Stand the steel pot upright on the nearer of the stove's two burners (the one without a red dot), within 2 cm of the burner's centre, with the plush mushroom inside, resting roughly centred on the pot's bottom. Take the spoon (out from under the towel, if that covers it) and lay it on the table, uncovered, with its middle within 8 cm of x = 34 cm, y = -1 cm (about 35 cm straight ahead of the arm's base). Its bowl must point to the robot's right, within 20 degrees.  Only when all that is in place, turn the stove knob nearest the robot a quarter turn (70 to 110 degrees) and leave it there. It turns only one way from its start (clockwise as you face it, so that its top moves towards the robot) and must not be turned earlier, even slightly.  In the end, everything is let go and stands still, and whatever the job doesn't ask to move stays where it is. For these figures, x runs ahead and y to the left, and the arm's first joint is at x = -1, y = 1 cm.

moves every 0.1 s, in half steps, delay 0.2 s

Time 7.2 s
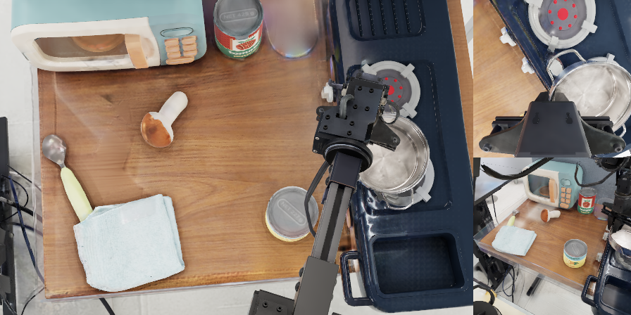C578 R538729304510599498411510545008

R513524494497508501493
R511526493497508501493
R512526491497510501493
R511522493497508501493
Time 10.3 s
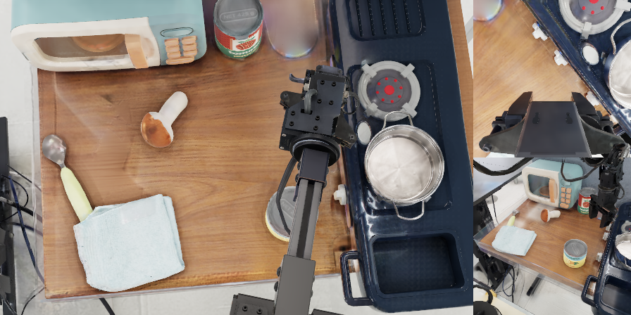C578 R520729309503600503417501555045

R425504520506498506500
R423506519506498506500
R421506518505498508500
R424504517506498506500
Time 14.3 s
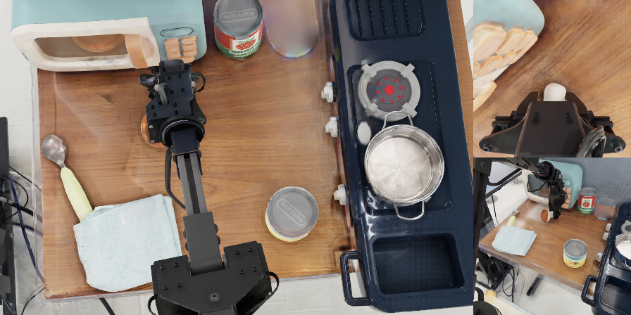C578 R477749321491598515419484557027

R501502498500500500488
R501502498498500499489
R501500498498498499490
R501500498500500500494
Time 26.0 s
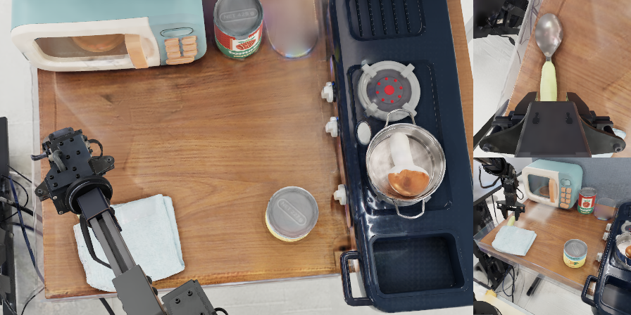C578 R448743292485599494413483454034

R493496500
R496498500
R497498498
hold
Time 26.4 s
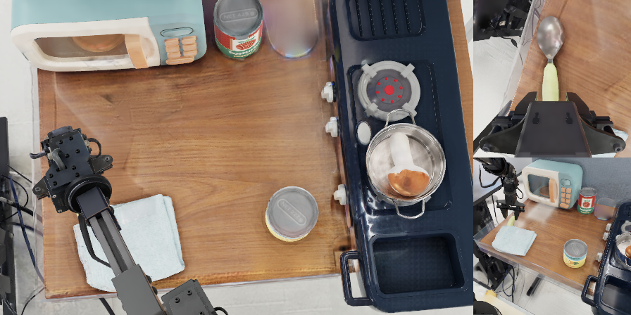C578 R447743292483598493412482456034

hold
R499520497502500497505
R500542496503498490505
R499540495502498492500
R496530495501500498500
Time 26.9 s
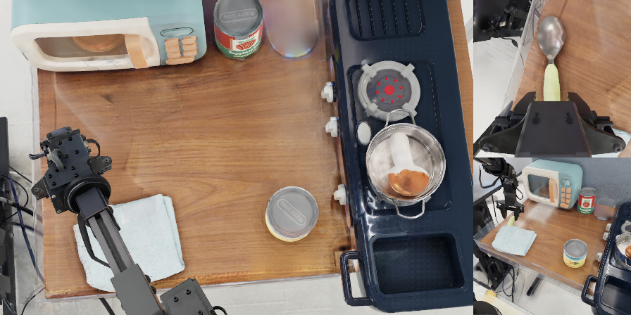C578 R446746292484599494411483457039

R498514499502500501461
R503508499501500498461
R502502501501498498476
R502502501503498499480
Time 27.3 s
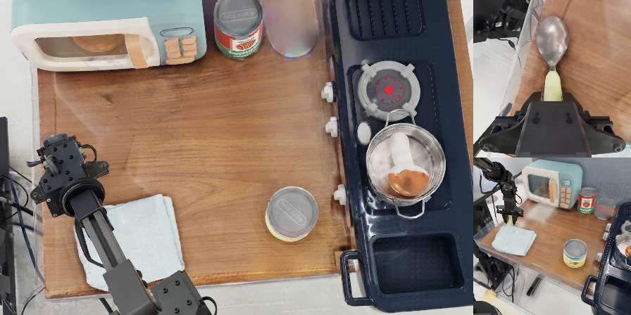C578 R445749292485599494411484457021

R503502499503500499480
R502502501502500501480
R504498521501514498490
R508494545502528497490
R508498549501532498490
R509500547501528498490
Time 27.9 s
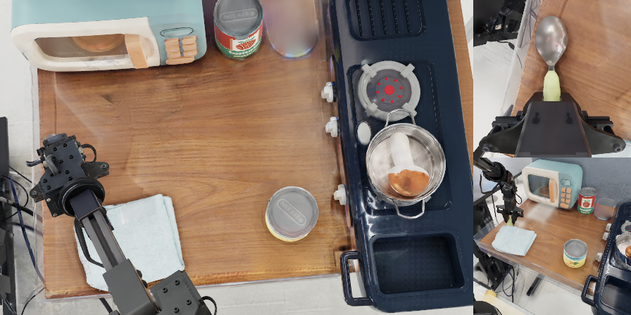C578 R444749294485599496408484465021

R515494549501528498490
R515492544499526497490
R515492530501516498490
R520470517501522498490
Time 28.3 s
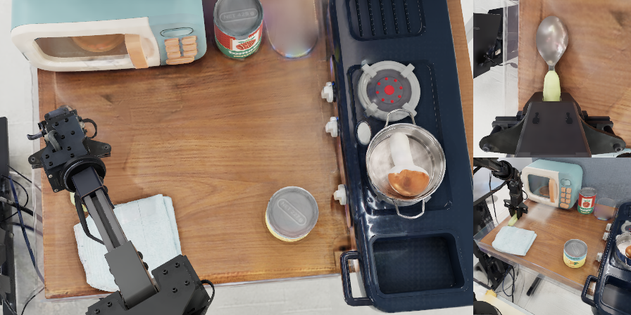C578 R445748303485599498402485485021

R528444512501534498490
R522456511502520501490
R514472508504504500490
R509488505
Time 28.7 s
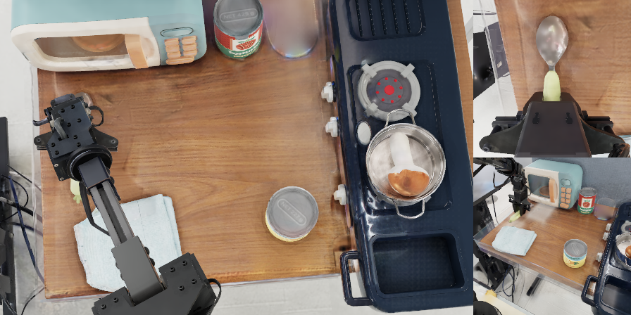C578 R448743305485599501401485501021

R505492503
R505492503
R506492501
R503492502
R502494504
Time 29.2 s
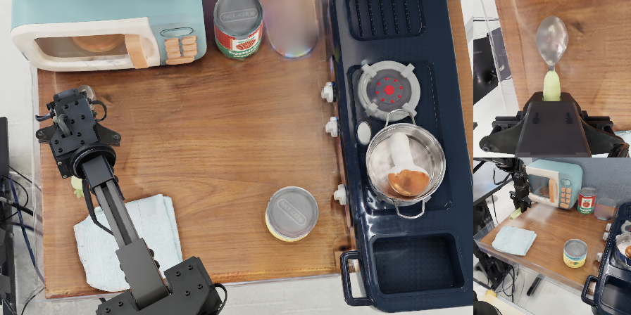C578 R448742305485599501401485501021

R503498502
hold
hold
hold
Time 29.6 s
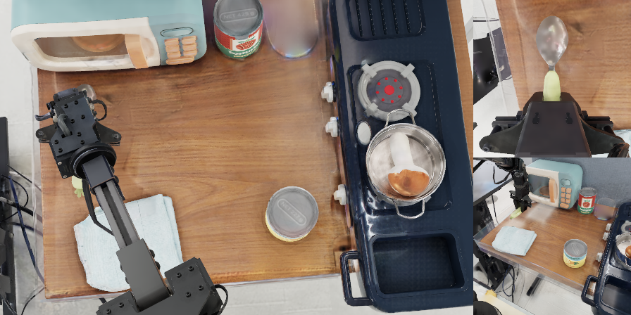C578 R449742306485599502401485501021

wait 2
R516500493500516500490
R532498489502534501490
R542496488503540502490
R542496488502540501490
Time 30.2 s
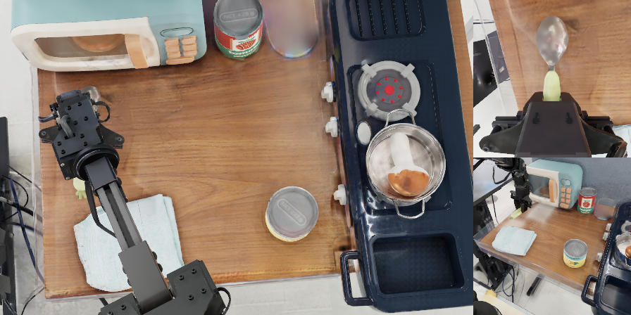C578 R452742304485599503402485512021

R540498487502538501490
R539498489502538501490
R538498490502540501490
R537498492502540501490
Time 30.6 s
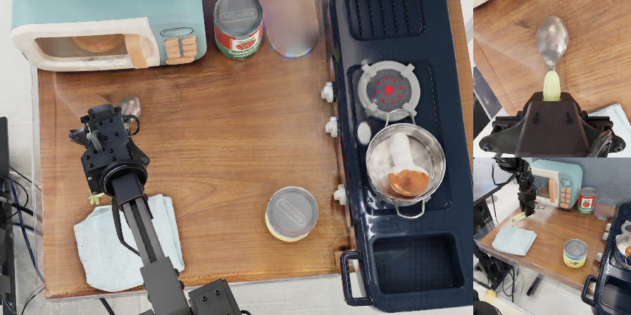C578 R460741302486599507409485540021

R536498491502538501490
R536498494502538501490
R543498495500540500490
R551498496501540498490
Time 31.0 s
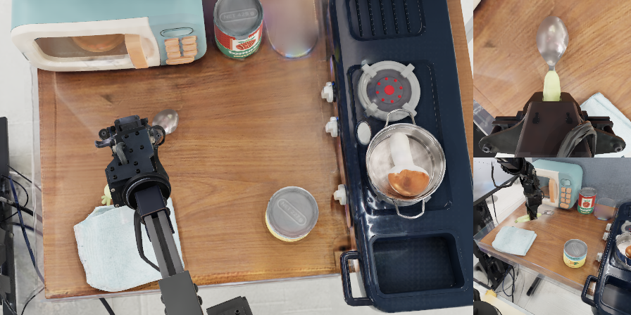C578 R468741300489599510424485564021

R552498499503538499490
R550498502502540501490
R548498506502540501490
R549500508502540501490
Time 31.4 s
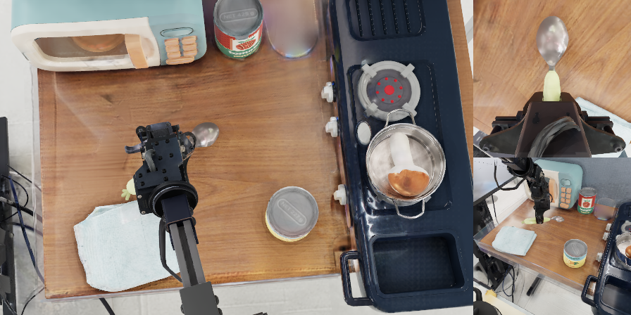C578 R479740300493599513449485585021

R546498516502540501490
R544492524506540501490
R539504517503540499490
R536516510500540500490
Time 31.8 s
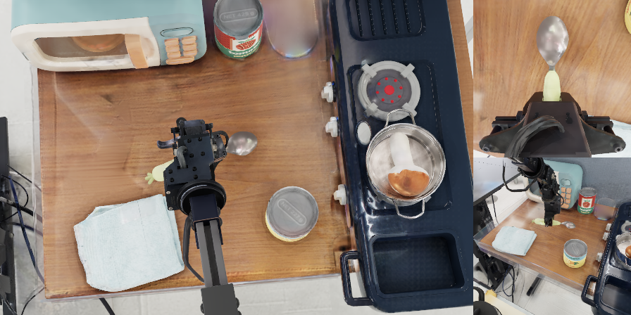C578 R488740301496599514472486595021

R523528505499522502490
R513534501497508501490
R508532498
R505528499
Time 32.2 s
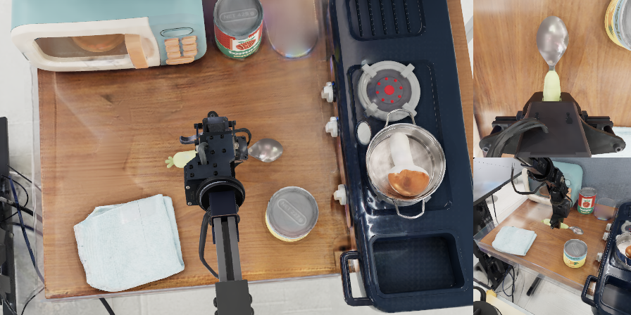C578 R493743303499599515489485598021

R505524499
R505520499500504500490
R501520498
R497522498497500501490
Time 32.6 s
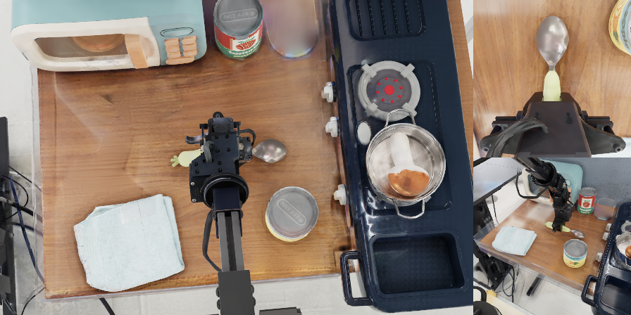C578 R494745304499599516490484598021

R498522496
R497520498
R498514499499500502518
R498510499499500502518
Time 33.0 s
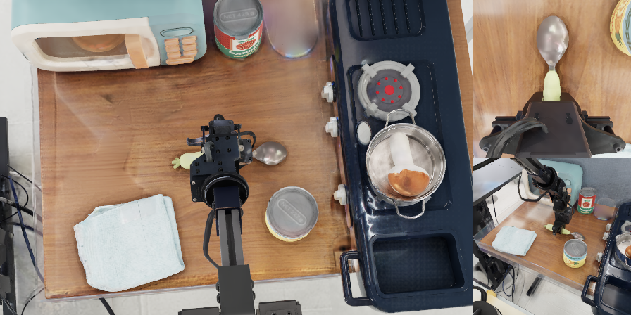C578 R494748303500599515490485598021

R498508499501500503514
R499508497
R498508499
R497506498
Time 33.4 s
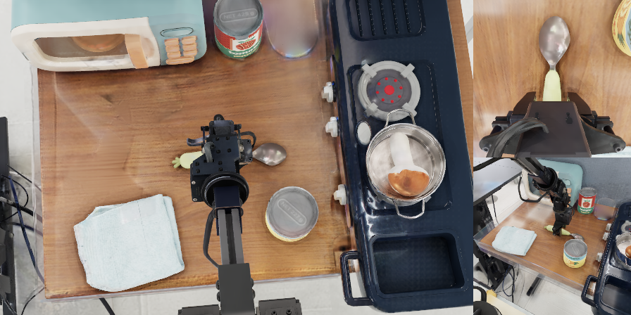C578 R495748304500599516490484598037

R497504498
hold
hold
hold
